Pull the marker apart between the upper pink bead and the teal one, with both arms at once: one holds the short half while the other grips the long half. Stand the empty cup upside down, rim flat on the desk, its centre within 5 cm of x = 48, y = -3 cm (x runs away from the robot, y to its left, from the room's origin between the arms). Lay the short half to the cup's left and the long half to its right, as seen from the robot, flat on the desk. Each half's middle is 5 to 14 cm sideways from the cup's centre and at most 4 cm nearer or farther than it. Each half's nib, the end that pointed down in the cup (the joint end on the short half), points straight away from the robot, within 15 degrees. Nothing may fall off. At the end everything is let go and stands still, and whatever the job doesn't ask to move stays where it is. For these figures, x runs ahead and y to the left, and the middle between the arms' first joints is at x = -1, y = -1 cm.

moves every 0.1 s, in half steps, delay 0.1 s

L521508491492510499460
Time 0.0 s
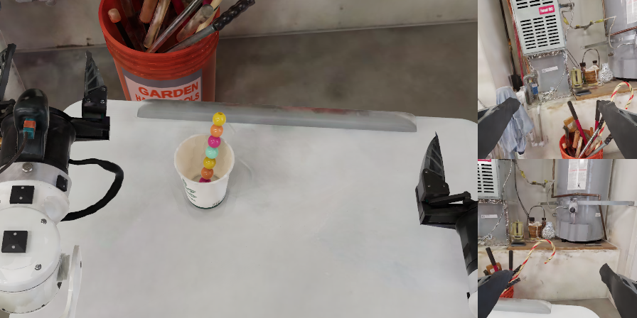C558 R565652355503505600600498497084e547661211 L442644377496501600598519504084e444656233

L540514483482518498460
L551516475477524497470
L557516473477526497489
L557518473477526497500
L559518472477526497500
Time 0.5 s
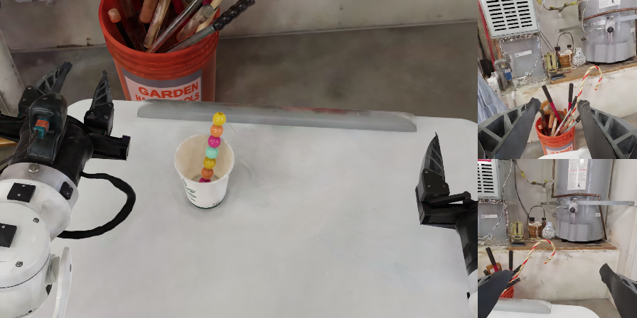C558 R565652355503505600600498497084e547661211 L454649372514519597597515483042e441656233

L557516473475526497500
L557512475477526497500
L558510477477526497500
L558514477477526497500
L533504488488516500500
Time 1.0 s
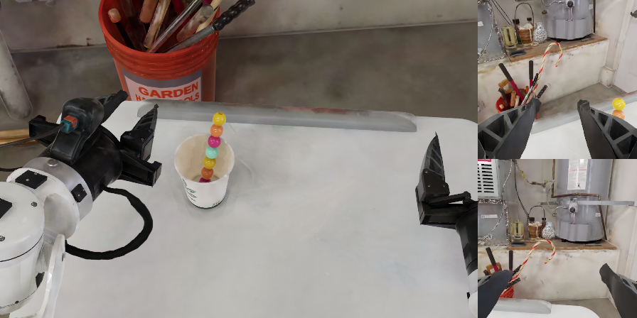C558 R565652355503505600600498497084e547661211 L469654364537538585591505458042e436654235

L527508491490512499500
L532512486486514498500
L532510486486516498500
L521506491490510499500
L515506494492508499500
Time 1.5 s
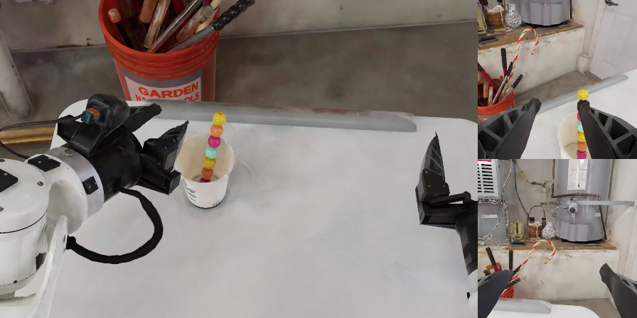C558 R565652355503505600600498497084e547661211 L477656361548547574585498447042e433652239

L517506494494508499500
L511506495494506501500
L513504492494506501500
L513504494494506499500
L513504494494506499500
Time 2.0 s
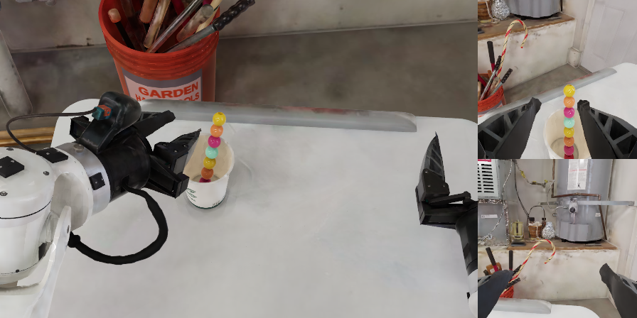C558 R565652355503505600600498497084e547661211 L481658359553551568581494442042e432651242

L510504497496506499500
L504502500
hold
hold
hold
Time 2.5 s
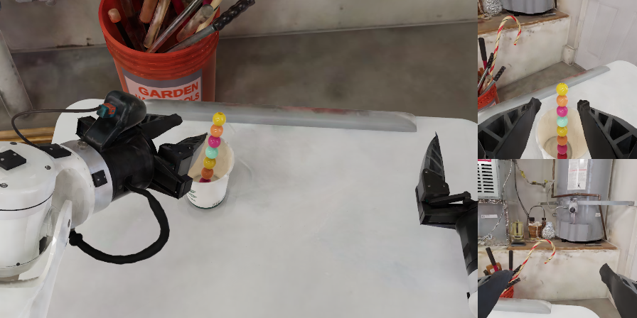C558 R565652355503505600600498497084e547661211 L483658359555552565579492440042e433650243

L516512512504494498500
L529522523508490497500
L530524512503492496500
L522522511
L516518516502496498500
L518516518
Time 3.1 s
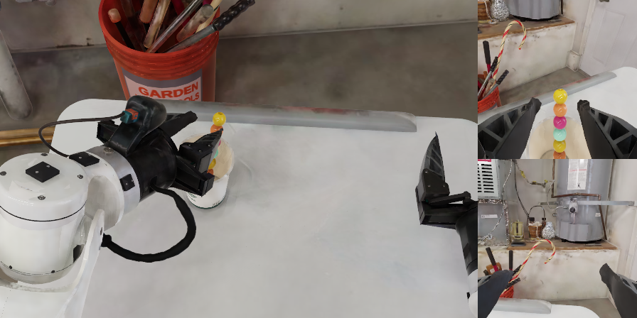C558 R565652355503505600600498497084e547661211 L488663363552548571583493444042e439651243

L515510510502498500500
L511508511
L509508511
L509508511
L509506511
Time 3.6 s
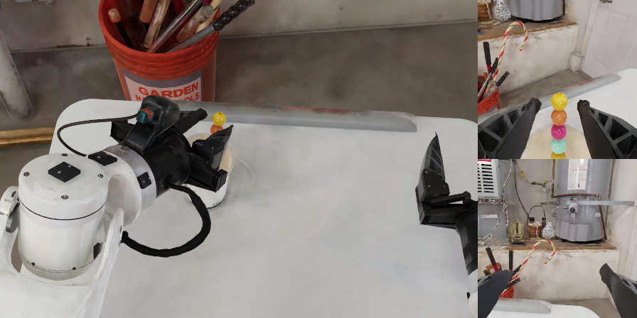C558 R565652355503505600600498497084e547661211 L490665366552547572583493445042e441651244

L509506511
L509506511
L505502505500500500460
L504500501500500500460
L502500502500500500471
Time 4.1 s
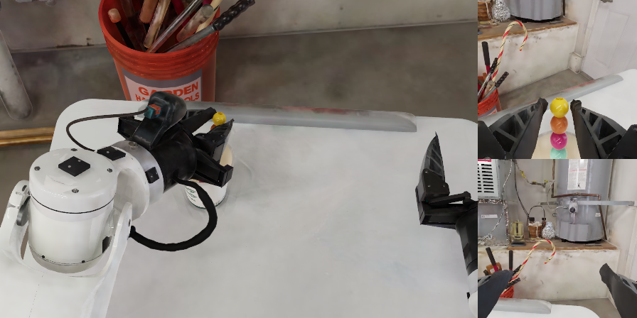C558 R565652355503505600600498497084e547661211 L492666368552547572583493445021e442651246

L502500500500500500487
L502500500500500500487
L502500500500500500487
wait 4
R494500499497498504460 L500470502
R490502497495494511460 L503440506
R492498497497496508471 L503442508
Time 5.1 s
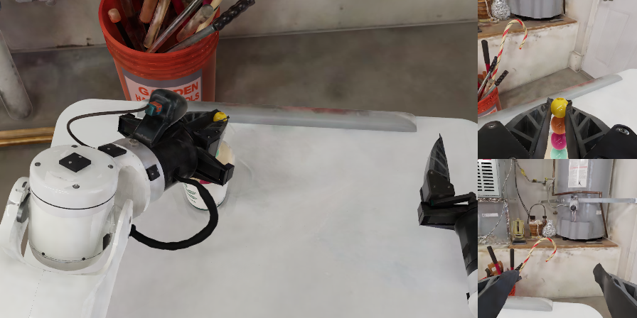C558 R564653355501507600600500499062e547661211 L492664368551548571583493445013e443650246

R496498497497498508490 L503442508504502500490
R490498497497496510500 L504436503504504500490
R488498498495494511500 L503416508506504501490
R494498499497496506500 L500446504
R492494497497496510500 L505456495513512506490
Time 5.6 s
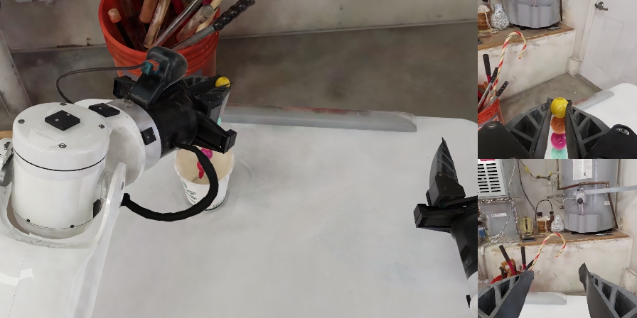C558 R562654354496510599600508503043e546661211 L493649369552546571582494443013e441647251

R485498496494494515500 L512460484520524512490
R481496496492492517500 L510468481524528515490
R483494496494492517500 L507486479524528515490
R483494496494492519500 L507502477524528515490
R483498496492492519500 L507508475522526515490
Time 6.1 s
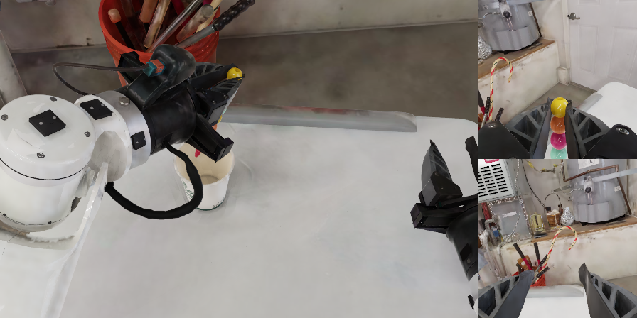C558 R557654353488516598597522508043e545661213 L497641365564539567568514428013e432645252

R483496496492492517500 L507512475522526515490
R483494496494492517500 L509510475522528515490
R483494496494492517500 L507514475522528515490
R483498496492492517500 L507514477522526515490
R483496496494492517500 L505514477522526515490
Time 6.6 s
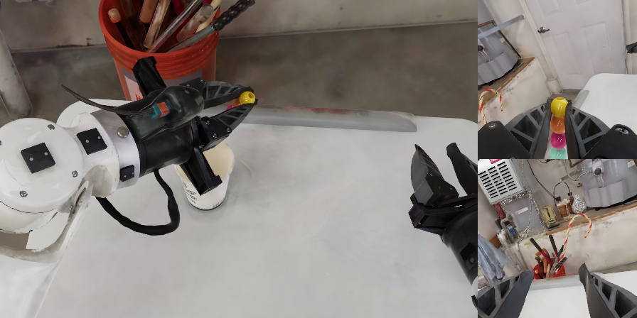C558 R552655351477521595591539514043e544661215 L500643357575534556542540419013e424642251

R483494496494492519500 L507512477522528515490
R483498496492492519500 L505512479522526515490
R483498496492492517500 L507512479522526515490
R481500496492492517500 L507514477522528515490
R481498496492492519500 L507514479522528513490
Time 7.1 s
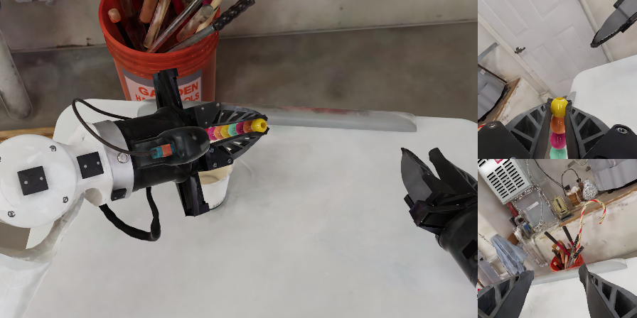C558 R548654350467523592584552517043e543660217 L503646351583534544518559421012e420640251

R481498496492492519500 L505516479522526513490
R481498496492492517500 L505516479522526515490
R477500497492492517500e505500507 L505518479524526515490
R477500495490492517500e505500507 L507516479524526515490
R475504493488492514500 L507518479522526515490
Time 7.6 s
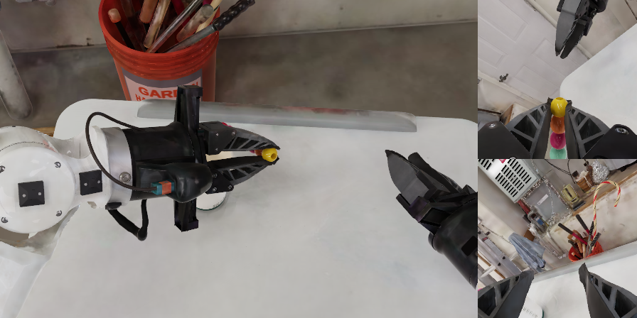C558 R542655349457524587572566518043e542660220 L506649345588536530491575434012e419637254

R473500495490494515500 L507516479522528515490
R471498494490494517500 L507518479522528515490
R467506490486492514500e565506486 L507520479522526513490
R462514487483492510500 L509520479522526513490
R460512487485492508500 L511520478524528513490
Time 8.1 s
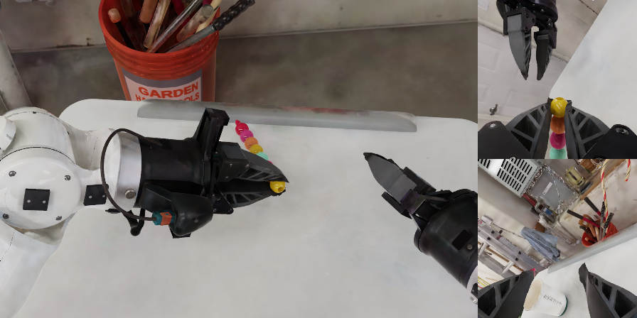C558 R535654347448526582561578514043e549660219 L509654339589543516467584456012e420635257

R454506486483494510500e526500497 L511516478524528513490
R456506485483494508500 L512516480520526514490
R470504490490496503500 L507508489513516508490
R475500493492498503500 L505506491511512507490
R473496493492498503500e512500500 L505510489511514507490e491486509
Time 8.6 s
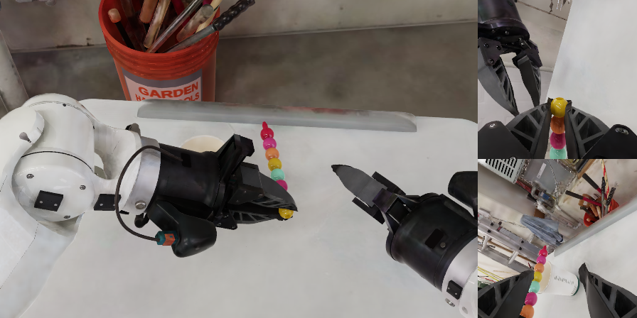C558 R526657344443533576554584505043e552660219 L511659334586551505451585481012e421633260

R473496493494498503500e518500502 L507508489511514505490e491482511
R481500494494498499500 L499510492509510507490
R485500496 L498506496507506505490
R484494498496498502500e526498501 L499504494509508505490
R483496496e536498499 L503504492511512505490
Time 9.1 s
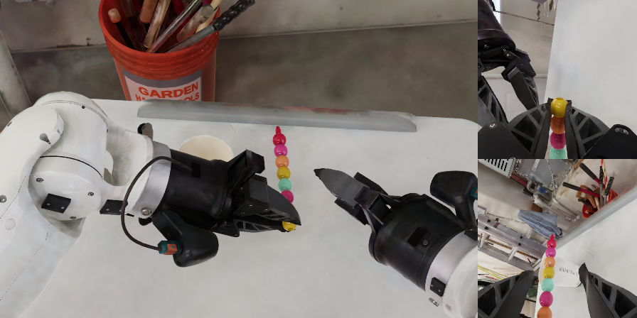C558 R521657343442535573553585501043e554660220 L512661331584554501446584491012e421631262

R487502496496498497500 L507506489511512505490e491480511
R485502494 L507506491509510505490e488476514
R490496497e522498501 L496506497505506507490
R494496499e524498501
L496498502
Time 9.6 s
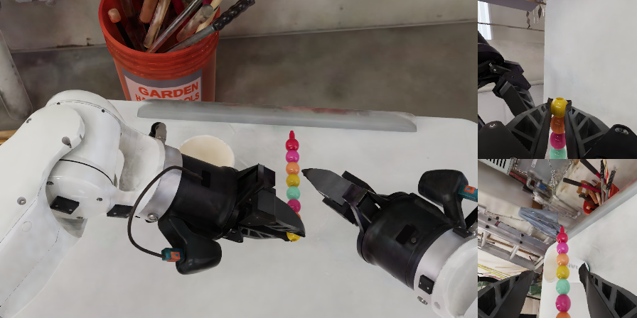C558 R519656342441537572553585499043e559660220 L514662329582557498443582501012e420628263

L496500500
L496500502
hold
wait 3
R492508515500502500495
R483516528500502500495
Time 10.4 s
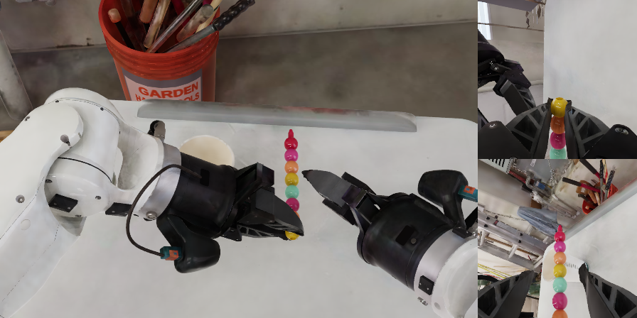C558 R518657342442537572553585499042e560660220 L513662330582558498442582501012e420628263

R483514522e528492517
R484510520e538492515
R488512520500500498500
R486510518
R490506513e515494510
